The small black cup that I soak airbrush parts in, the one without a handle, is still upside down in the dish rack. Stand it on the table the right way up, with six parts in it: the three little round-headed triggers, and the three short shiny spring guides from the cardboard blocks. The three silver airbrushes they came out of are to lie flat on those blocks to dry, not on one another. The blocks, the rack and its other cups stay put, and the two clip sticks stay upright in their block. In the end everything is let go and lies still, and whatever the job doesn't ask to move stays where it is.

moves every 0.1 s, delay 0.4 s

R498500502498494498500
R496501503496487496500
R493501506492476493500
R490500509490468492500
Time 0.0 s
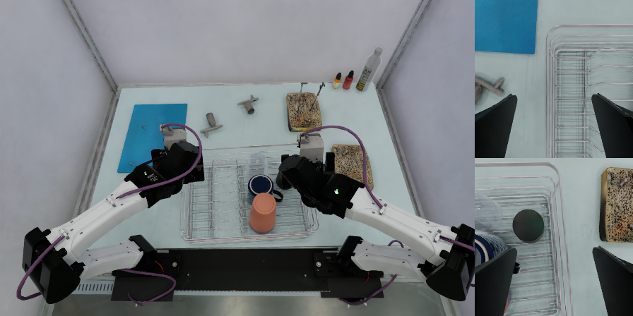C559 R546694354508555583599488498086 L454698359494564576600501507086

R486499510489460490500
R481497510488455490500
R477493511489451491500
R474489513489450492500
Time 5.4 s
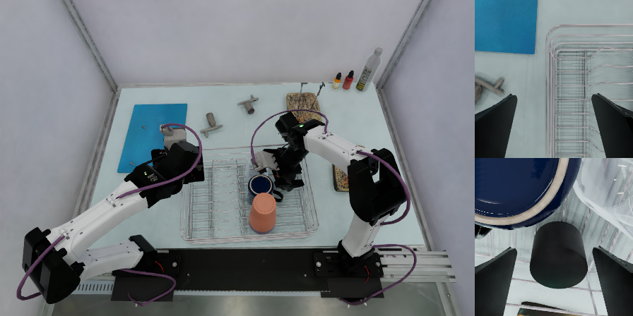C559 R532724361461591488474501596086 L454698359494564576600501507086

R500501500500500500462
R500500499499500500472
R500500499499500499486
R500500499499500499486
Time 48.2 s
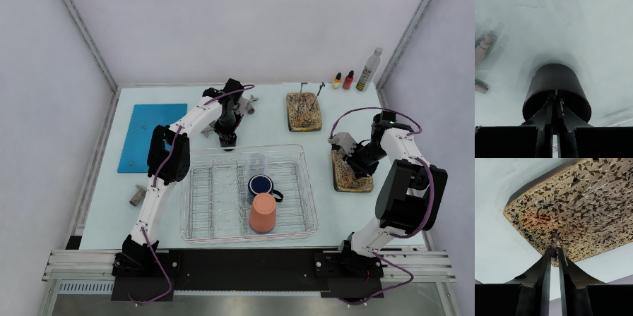C559 R594723364476596514553501585006 L486731407512596524588500453000

L500502499
L499503499
L500503499
L500503499
L500503499
L500503499
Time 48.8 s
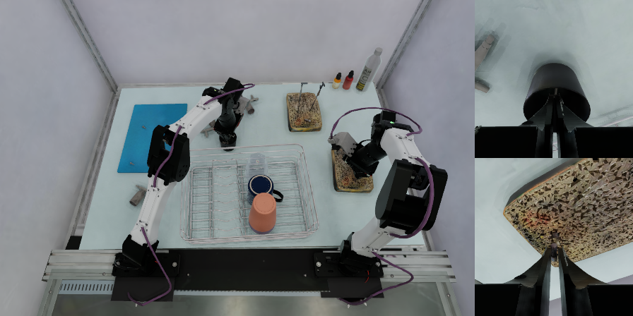C559 R594723364476596514553501585006 L486730408513596524588500453000

L500503499
L500503499
L500503500
L499503500
L499503500
L500503500
L500503499
L500503499
L500503500
R492490503502498502495 L500491501503500499500
R483479506504496503495 L501479503506500497500
R468460513509493506495 L502465504509500496500
R455443518512490509495 L503449507513500494500
R444430519515488512495 L494438513516494493514
R440424517516488514495 L482436516516489493506
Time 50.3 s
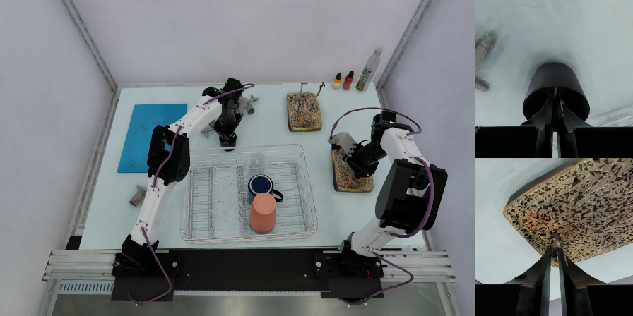C559 R594723365476596514552501585006 L486731407513596524588500453000

R437427513514489515495 L456455519514477496508
R435430511513489516495 L434475522511467498500
R431435512513488517495 L415491524509458501508
R429438514515488517495 L410495527509454502505
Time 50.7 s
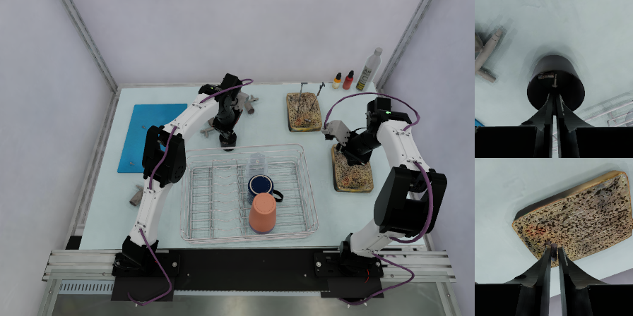C559 R584709372469593522543493590006 L486721407516594530588500453005

R424445516516486518495 L414493527511454502509
R421451519517485519495 L417488526512455502506
R417461525515486520495 L417486525513455502510
R415470531513488520495 L415485525513454502506
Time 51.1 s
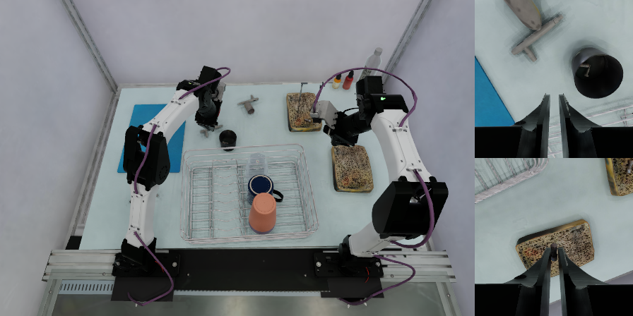C559 R567690378455584530531483594006 L468716411507592538598501478010

R413486534504491517495 L413487523512454503509
R412497535497494515495 L413489523511453504506
R415509534493496513495 L420491523511454504509
R419517530491498512495 L426499519508454504506
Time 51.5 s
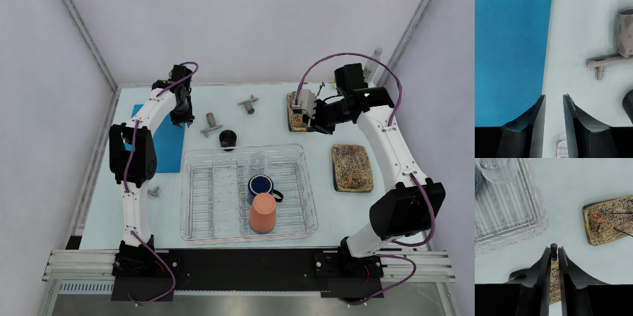C559 R545679383439573532518473595006 L442718417488590541598504519021

R425526526490499511495 L439518511503465504505
R428530524490499511495 L448530507501475504500
R430534524491499511495 L464532503499485504500
R431538523492498511495 L476527505501491504500
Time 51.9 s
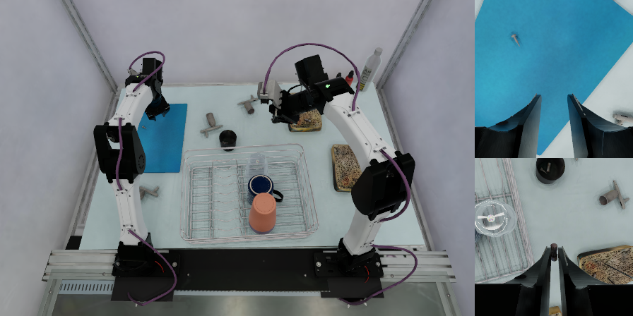C559 R517685394430568522512480597006 L415714425468585541578500563032

R435535520493498511495 L485517506502494504500
R438531518494498511495 L490511505502495504500
R451517513496498510495 L492507504502496504500
R461505510498499509495 L492506502501496503500
